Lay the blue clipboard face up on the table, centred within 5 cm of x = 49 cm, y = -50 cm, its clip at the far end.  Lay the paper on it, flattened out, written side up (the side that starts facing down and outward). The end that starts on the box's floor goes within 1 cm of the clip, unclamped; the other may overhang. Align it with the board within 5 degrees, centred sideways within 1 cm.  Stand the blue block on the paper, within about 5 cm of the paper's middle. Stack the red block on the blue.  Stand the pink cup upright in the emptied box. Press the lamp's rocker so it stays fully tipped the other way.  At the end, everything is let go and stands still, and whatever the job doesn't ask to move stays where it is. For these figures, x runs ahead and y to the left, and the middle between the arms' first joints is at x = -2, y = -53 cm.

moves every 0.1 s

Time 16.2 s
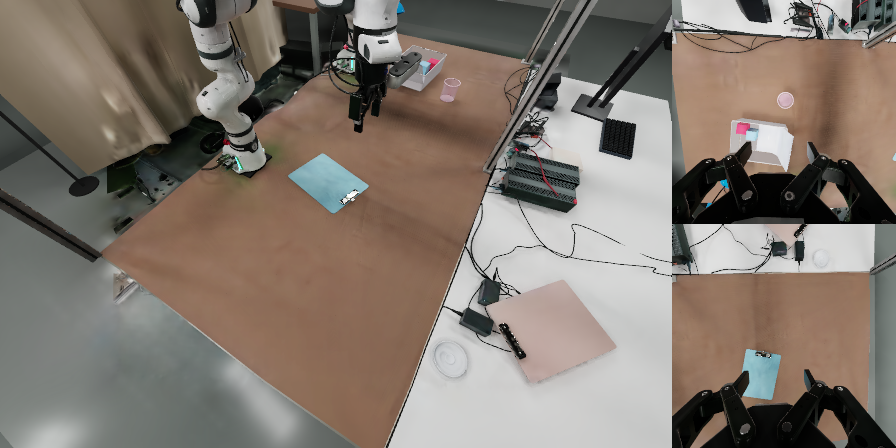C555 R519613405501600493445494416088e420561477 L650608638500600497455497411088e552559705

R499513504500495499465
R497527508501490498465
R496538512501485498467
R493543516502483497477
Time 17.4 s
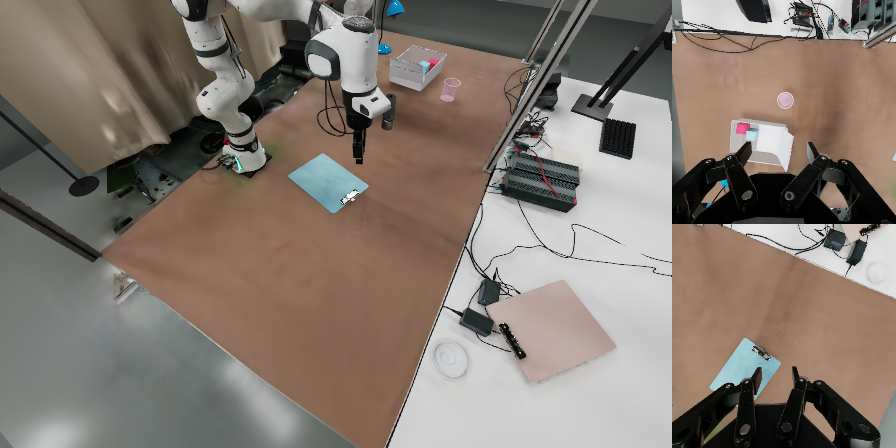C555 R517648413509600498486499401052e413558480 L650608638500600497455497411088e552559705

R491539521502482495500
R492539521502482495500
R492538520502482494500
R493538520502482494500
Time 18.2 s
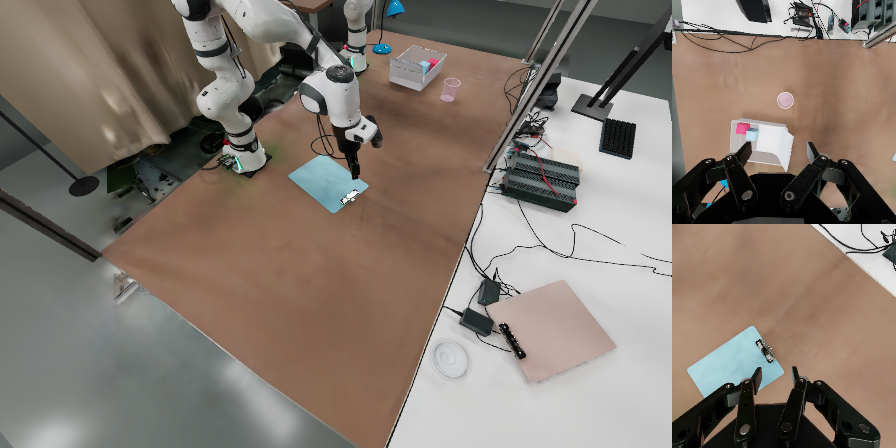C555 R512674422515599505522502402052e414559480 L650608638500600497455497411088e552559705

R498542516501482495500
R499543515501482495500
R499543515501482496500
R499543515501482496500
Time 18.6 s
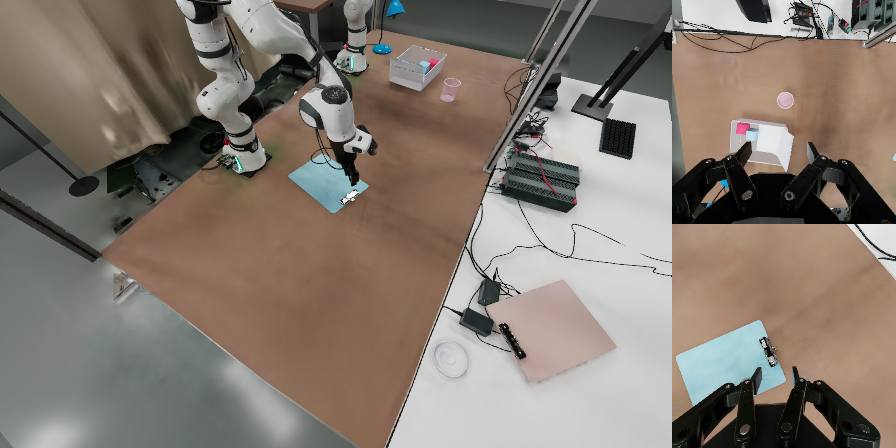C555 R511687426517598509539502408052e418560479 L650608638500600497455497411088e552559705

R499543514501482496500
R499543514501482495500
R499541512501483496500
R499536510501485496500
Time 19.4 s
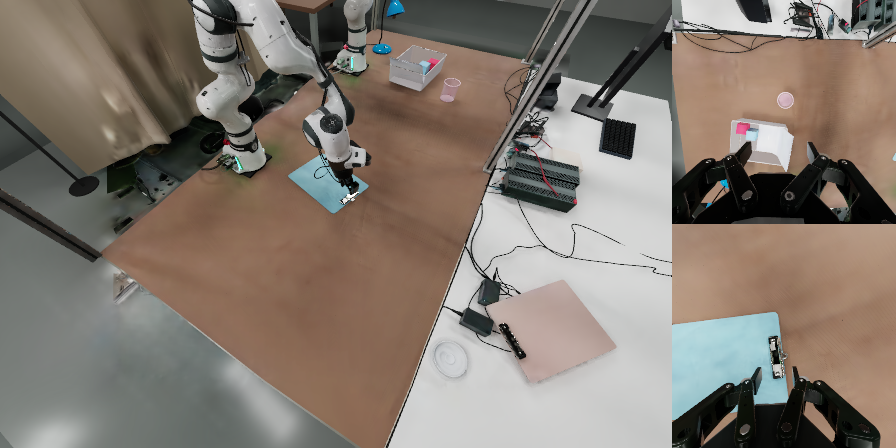C555 R509707433517597516562502421052e427564474 L650608638500600497455497411088e552559705

R502511502500494497500
R501510502500495497500
R501510502500496498500
R501509502500496498500
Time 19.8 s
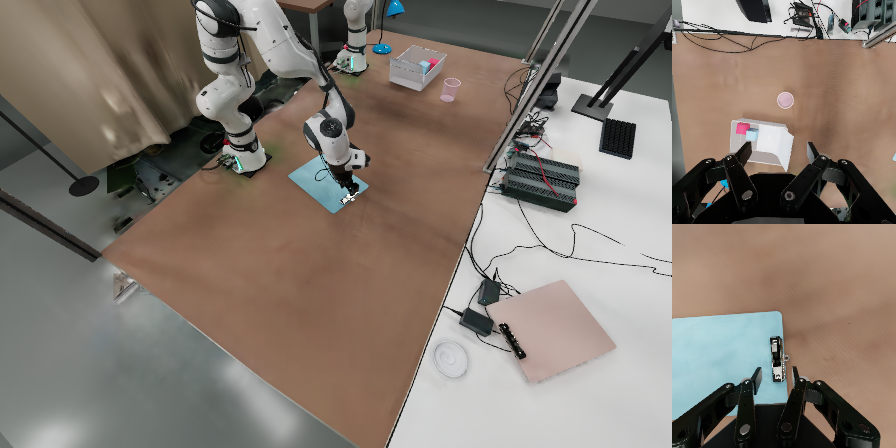C555 R509711434517597517566501425052e429566473 L650608638500600497455497411088e552559705

R501509502500496498500
R502508501501496497500
R502506500501498497500
R502503499
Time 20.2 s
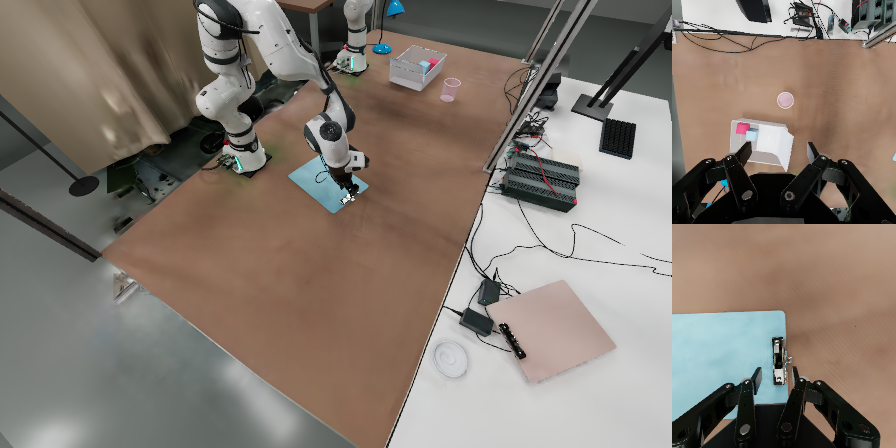C555 R509713435517597518568501427052e431567472 L650608638500600497455497411088e552559705

R502501498
R503499499
R503499499
R503499499
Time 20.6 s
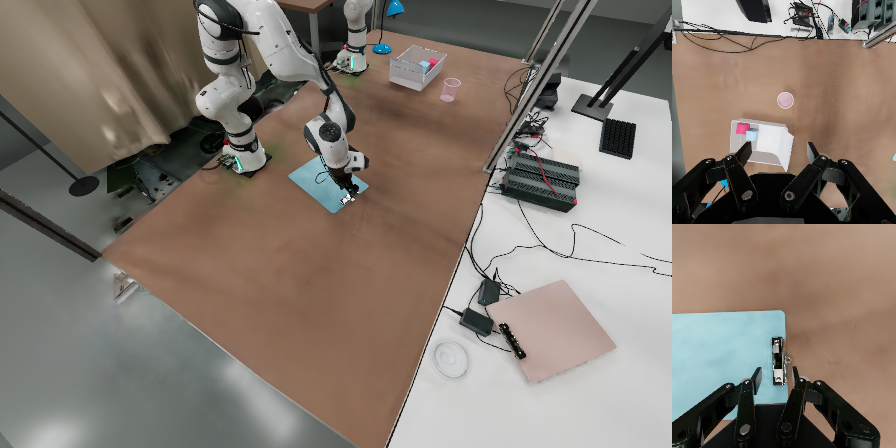C555 R509714434518597518568501427052e431567472 L650608638500600497455497411088e552559705

R502499499
hold
hold
hold
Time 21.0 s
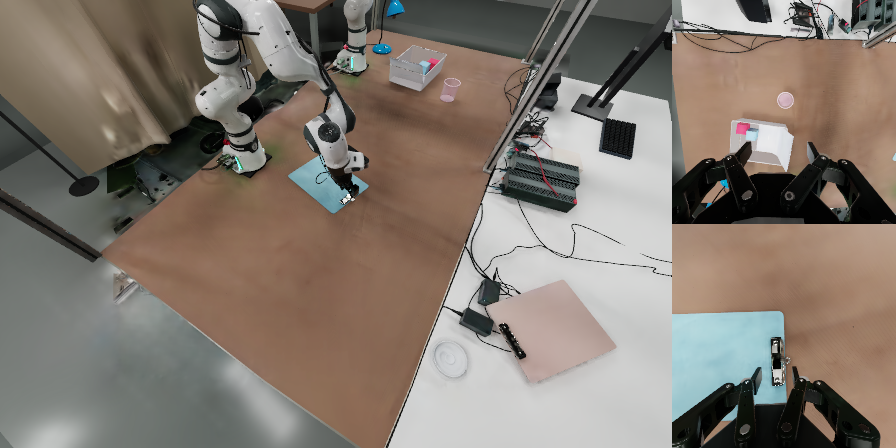C555 R509713434519596518569500427052e431567471 L650608638500600497455497411088e552559705

hold
hold
R499507500
R498513499
R497517498
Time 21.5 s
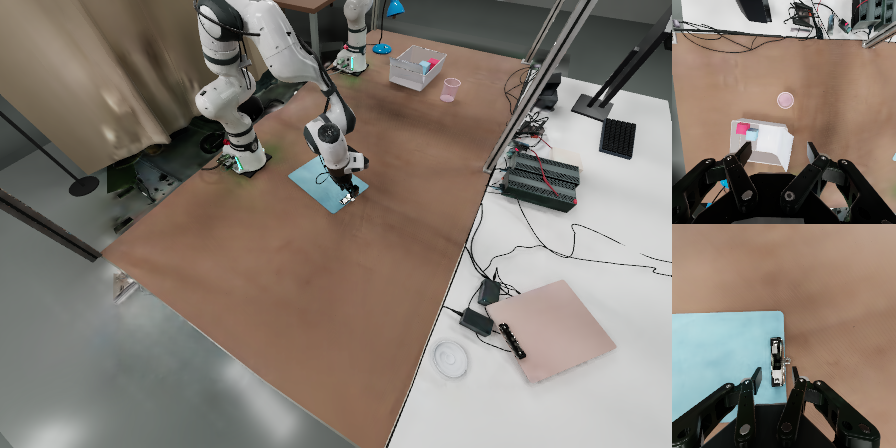C555 R509715434520596518568500427052e431567471 L650608638500600497455497411088e552559705

R497515498
R498514498
R500511499
R501510499
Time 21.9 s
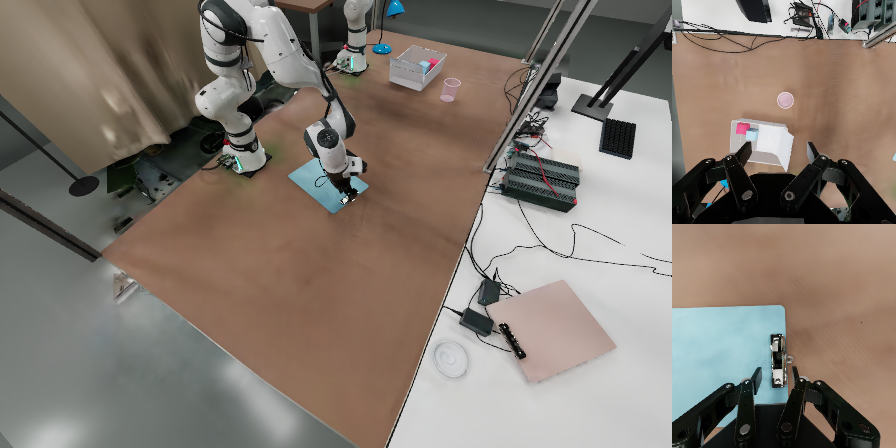C555 R508719434519596518568500427052e433569470 L650608638500600497455497411088e552559705

R501510498
R501510498
R501510497
R502507497
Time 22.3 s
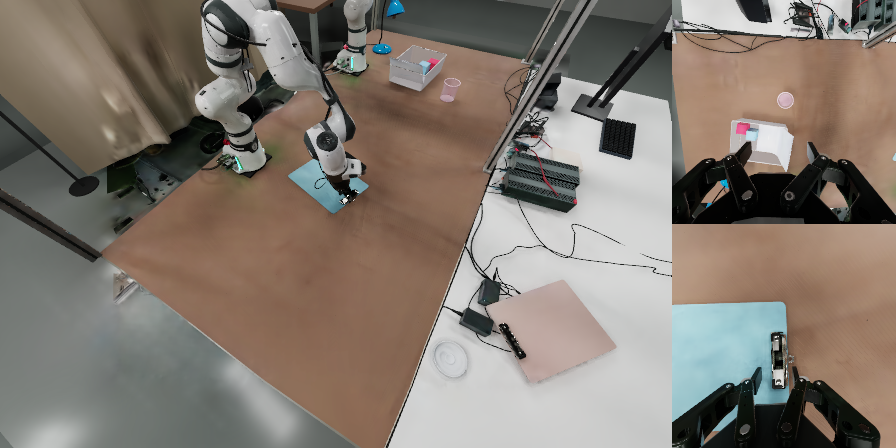C555 R507722434519597518568500427052e435570468 L650608638500600497455497411088e552559705

R503504498
R504502498
R505501498
R505500498
R504500498
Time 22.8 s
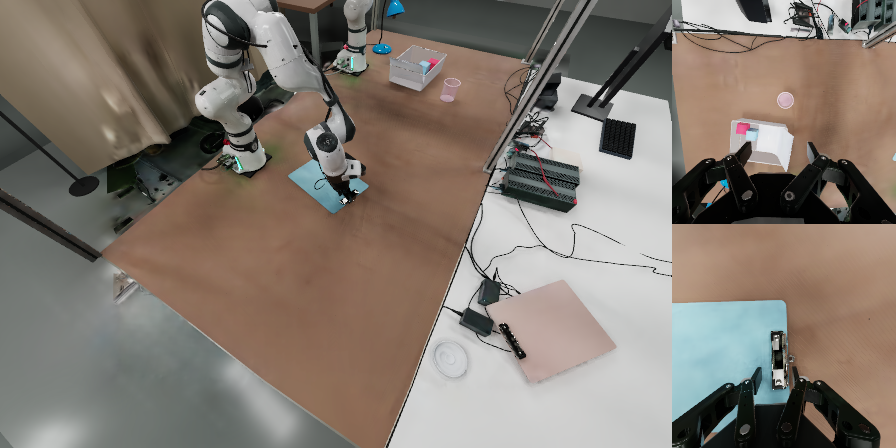C555 R507722434519597518568500427052e435570468 L650608638500600497455497411088e552559705

R504500498
R503501499
hold
hold
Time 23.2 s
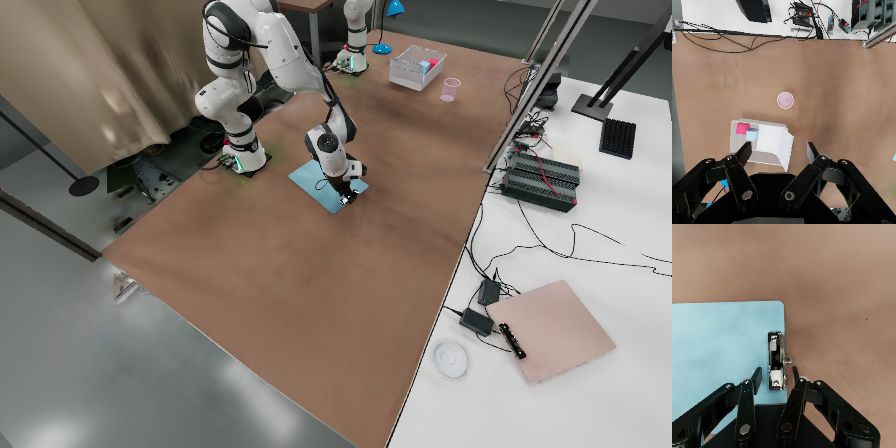C555 R508723433519596518568500427052e436571468 L650608638500600497455497411088e552559705

hold
hold
hold
hold
R499499501500500501460 L500500500500500500465
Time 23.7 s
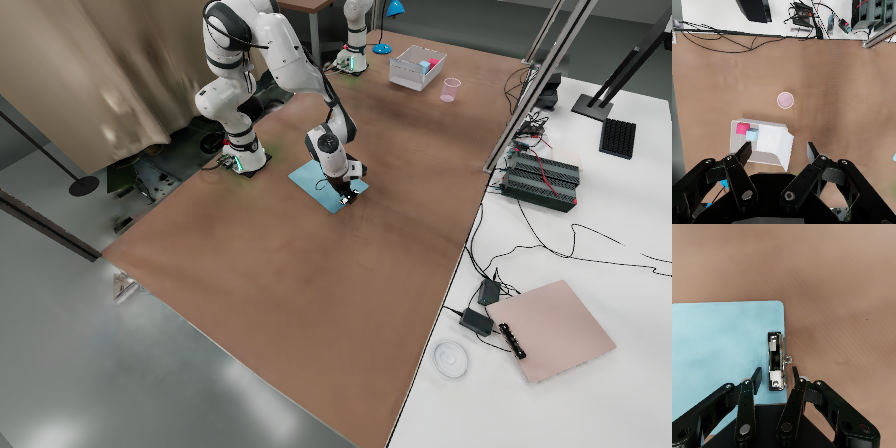C555 R508723433519596518568500427051e436571468 L650608638500600497455497411087e552559705

R499499501500500501460 L500500500500500500465
R499499501500500501460 L500500500500500500467
R499499501500500501460 L500500500500500500478
R499499501500500501469 L500500500500500500488
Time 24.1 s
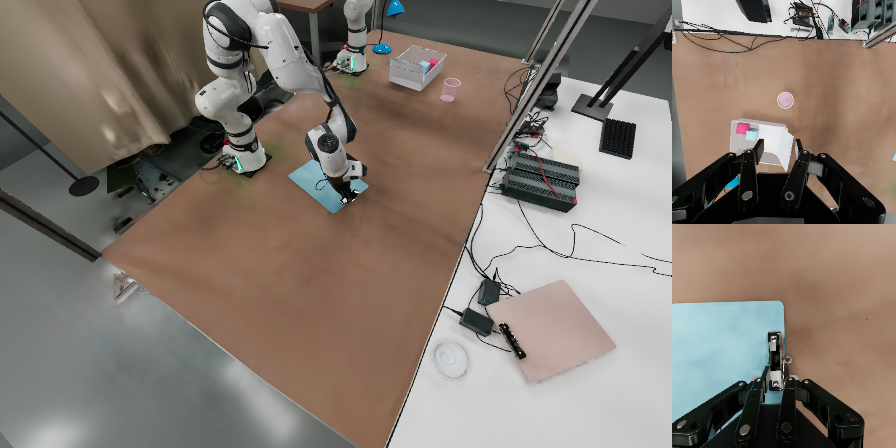C555 R508723433519596518568500427027e436571468 L650608638500600497455497411053e552559705

R499499501500500501473
R499499501500500501473
R499499501500500501473
hold
hold
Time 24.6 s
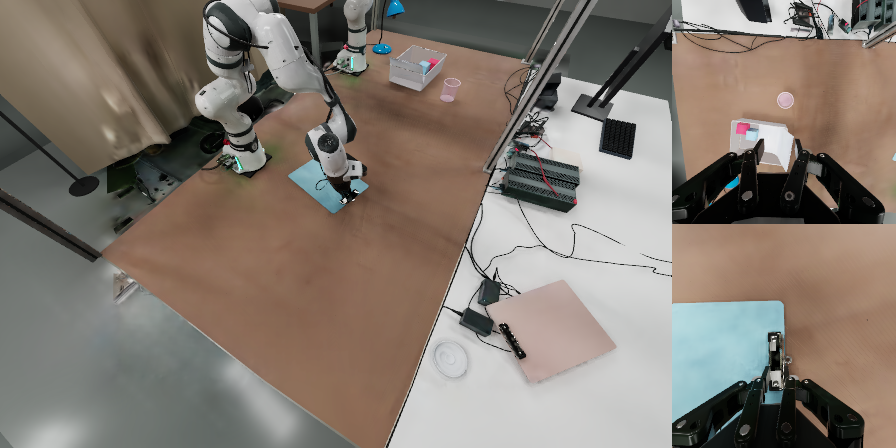C555 R508723433519597518569500427027e436571468 L650608638500600497455497411053e552559705

hold
hold
hold
R500490500 L496504502500508500500
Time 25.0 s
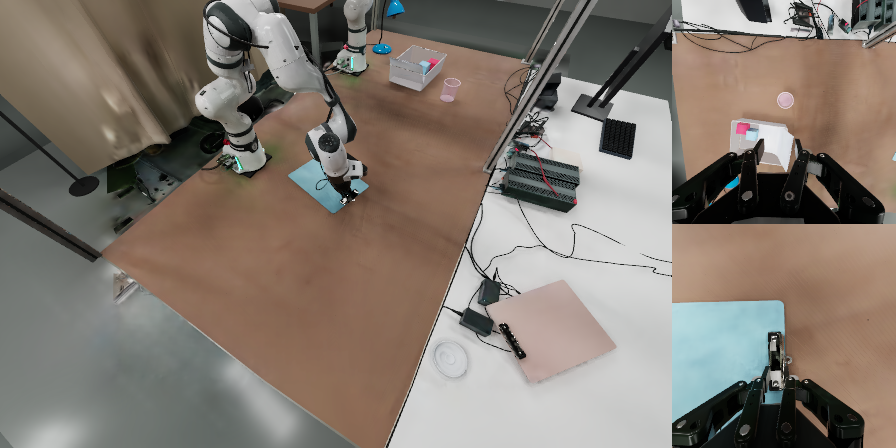C555 R508723433518597518569500427027e436571468 L650608638500600497454497411053e552559705

R500480501 L492507503500516500500
R506477507 L488510505500523500500
R512476513500499499490 L485511505500526499500
R519481522 L483510506499527498500
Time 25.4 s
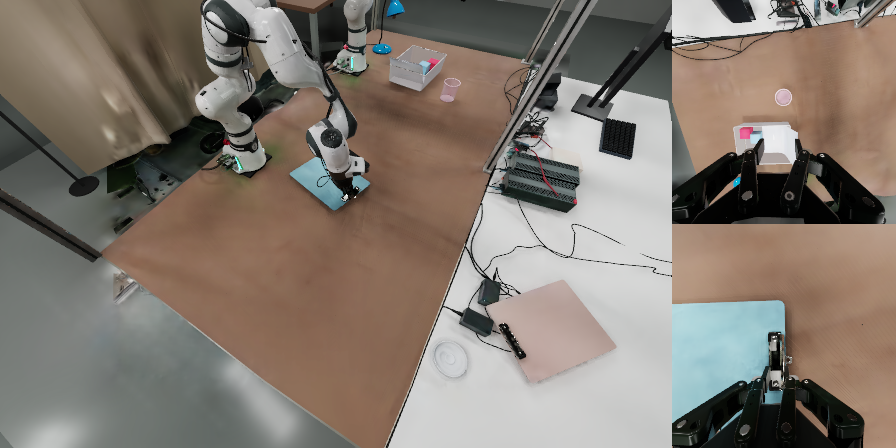C555 R510718435518597518569501427026e435569470 L648611639498600498437497422053e551559706

R523487527500498499490 L482510506499528498500
R526492530 L481510506499528498500
R527494531 L481510506499528498500
R529495530500498499490 L482511505499529498500
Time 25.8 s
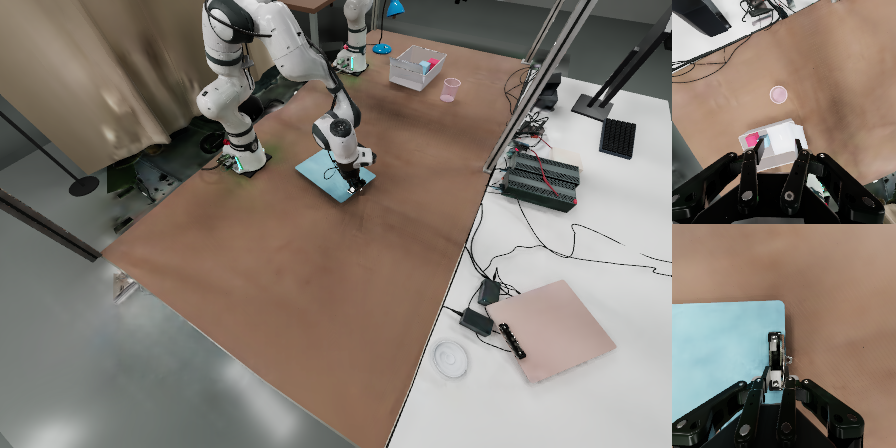C555 R517716444518597518570501429026e436569474 L644614641498600499419498442053e546558708

R530497529 L482512505498529498500
R530499528500498499490 L482512505498529498500
R531501528 L481512505498528498500
R532502528500498499490 L480511504498528499500
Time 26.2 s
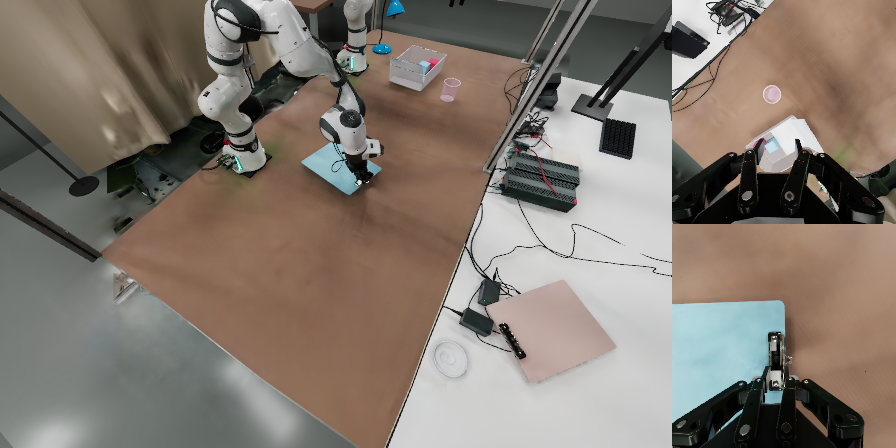C555 R525714453517597518571500430026e438569476 L640618643498600500406498466053e542557710

R533503528 L480511504498528499500
R533503528501497499490 L481511504498529499500
R533503528 L481511504498529498500
R533504528501497499490 L482512505498528499500
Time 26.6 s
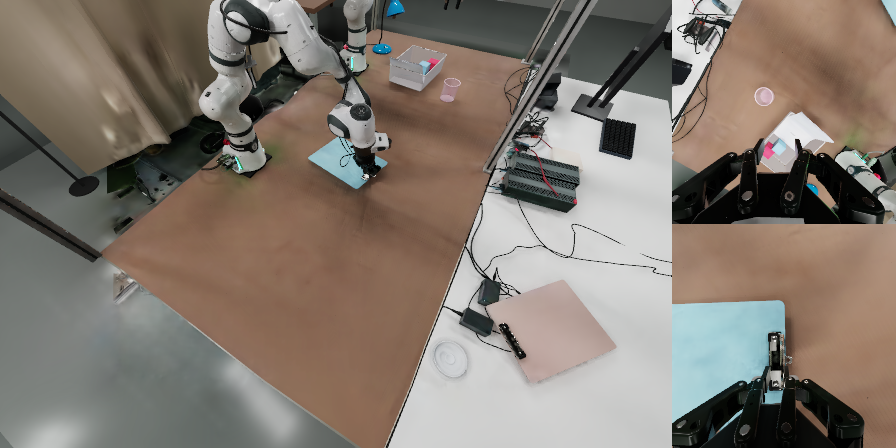C555 R533714462517597518573500432026e441571479 L636622644498600501400498493053e538556712

R534504528 L481512505498528499500
R534504529501497500490 L482512505498528499500
R534504530501497500490 L482513505498528499500
R534504530501497500490 L482513505499529499500
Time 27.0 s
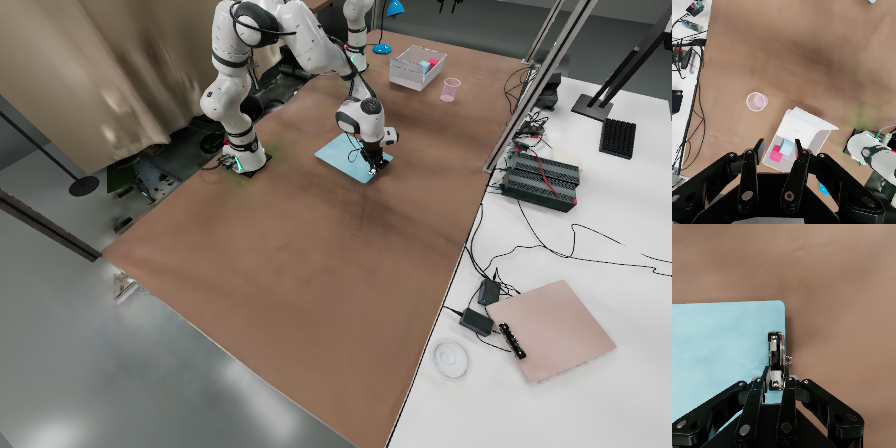C555 R542714470516597519575500434026e445574481 L631626646498600502402498520053e534555714

R535504530501497499490 L482514505499529499500
R535504530501497499490 L482514506500529499500
R535504530501497499490 L483515506500528499500
R535505530501497500490 L484515507500528499500
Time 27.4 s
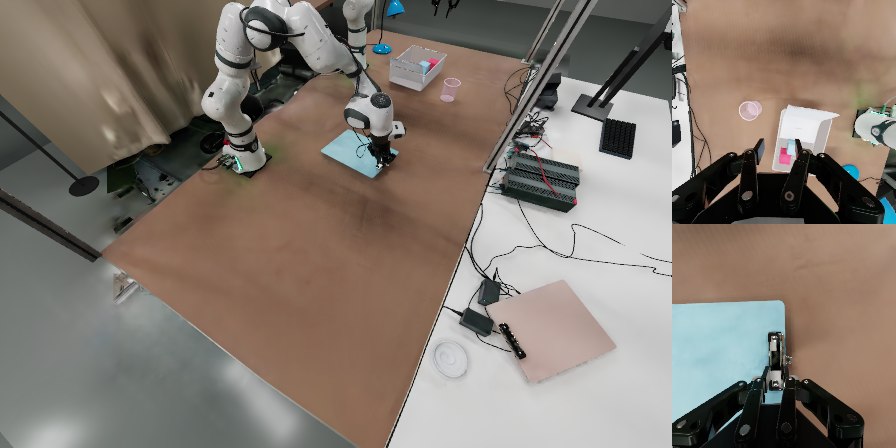C555 R550714479516597519577500436026e450577483 L627630647498600503411497546053e531555716

R535505530501497500490 L484515508501528499500
R535505530501497500490 L485516508502529499500
R535505530501497499490 L485516509502529499500
R536505530501497499490 L486517509503529499500
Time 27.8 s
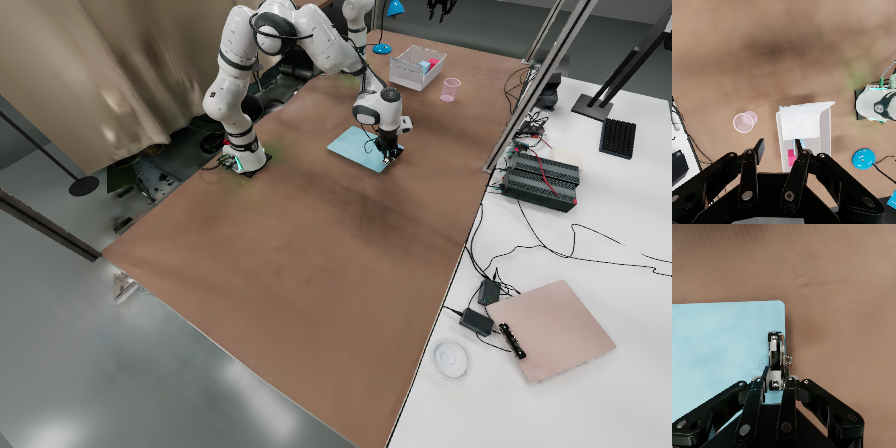C555 R558715487515597519579500439026e454581486 L622635648497600505427494568053e528555717

R536505531501497499490 L487518510503529498500
R536505531502497500490 L487518510504529498500
R536505531502497500490 L487518510504529498500
R537505531502497500490 L487518509504529499500
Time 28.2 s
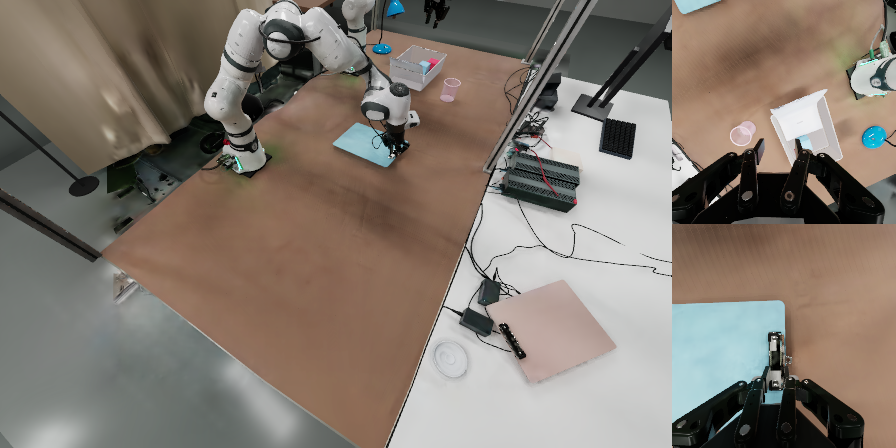C555 R567715496514597520581500442026e458586489 L618641650498600509448491585053e527555719

R537505531501497499490 L487519509504529499500
R537505532501497499490 L487519509504529499500
R537505532502497499490 L487519510504529499500
R537505532502497499490 L487519510504529498500
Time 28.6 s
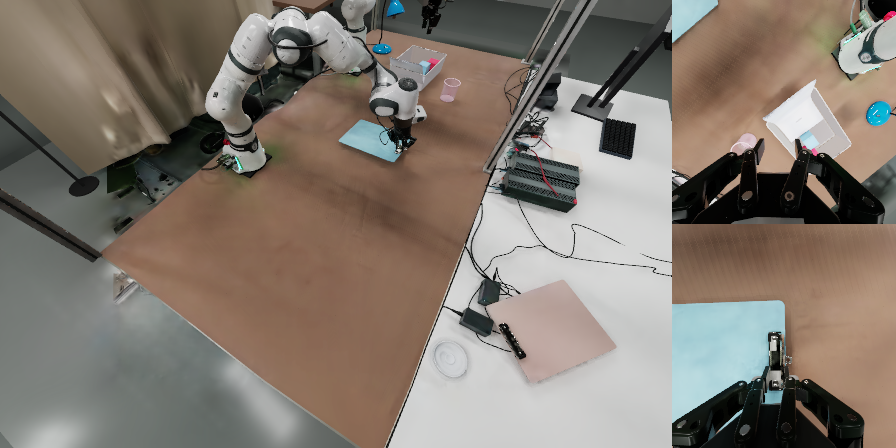C555 R575715505514597520583500444026e463592492 L614647652500599514473487595053e525555720

R538506531502497499490 L488518510504529498500
R538506532502497499490 L488518509504529498500
R538506532502497500490 L487518509504529499500
R539506533502497499490 L487518509504529499500
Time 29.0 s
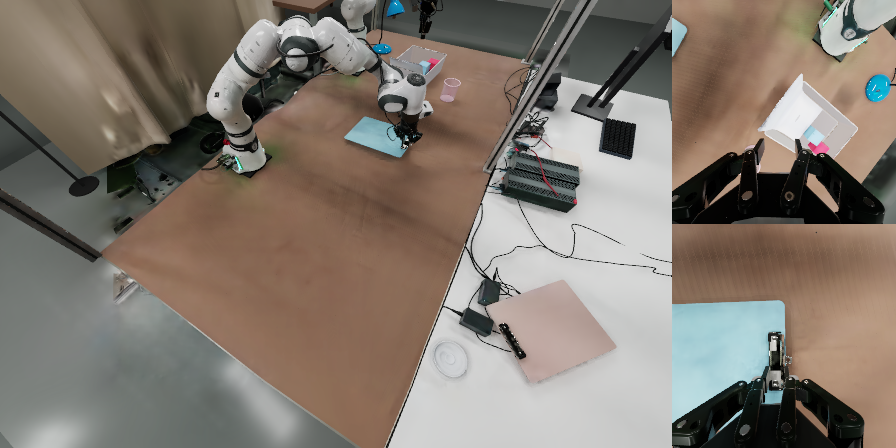C555 R583715513513597520585500447026e467599495 L610653654504598518500482598053e523555722

R539506533502497499490 L488519509503529499500
R540506533502497499490 L488519509503529499500
R538506531502497499490 L489517509503527499500
R532506523503498499490 L492512507502521499500
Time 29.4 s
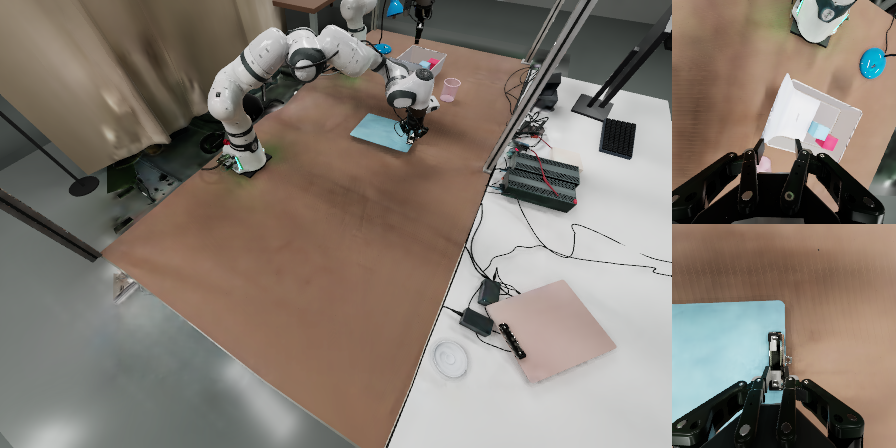C555 R591715522512597520587500450026e471608498 L606659655507598520525479595053e522556724

R529509519503498499490 L493511507502520498500
R526511516503499499490 L494510506502520498500
R524511515503499499490 L494510506502520498500
R520513512503500498490 L494509505502518499500
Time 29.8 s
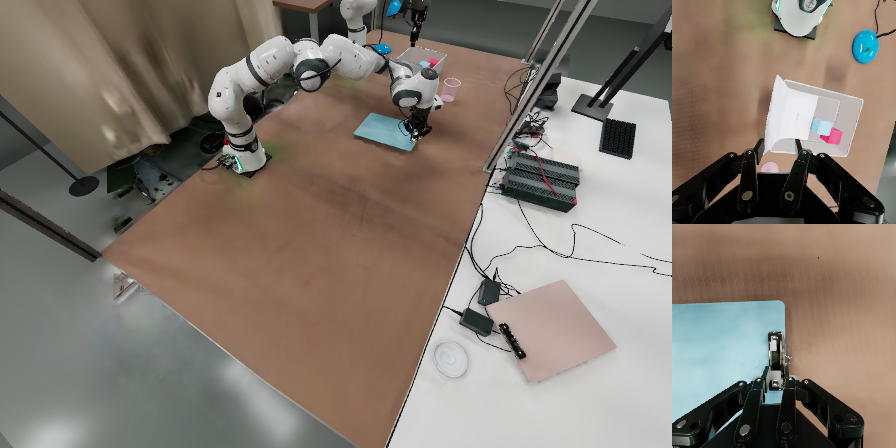C555 R596717526511597520587500451026e474617500 L603663657510597521540476588053e521556726

R516514509503500498490 L495507505501515499500e501502517
R512514506503500498490 L497505504501513498500e503502518
R510513504 L497504503501512498500
R509512503 L497504502500512498500
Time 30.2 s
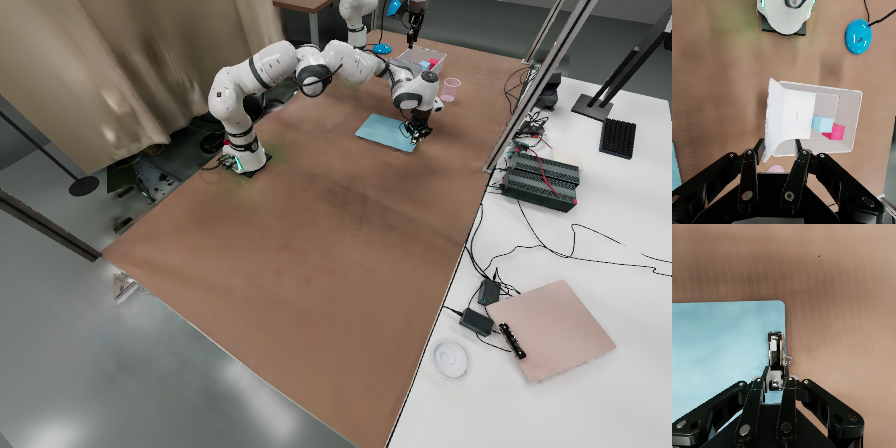C555 R597720527511597520588500452026e475621501 L602665658512597522550475583053e522556729

R509512503 L497505502500512499500
R508510503 L499503502500509499500
R508508503 L500501502500507499500e504501513
R508505503 L502499501499505498500e504501512
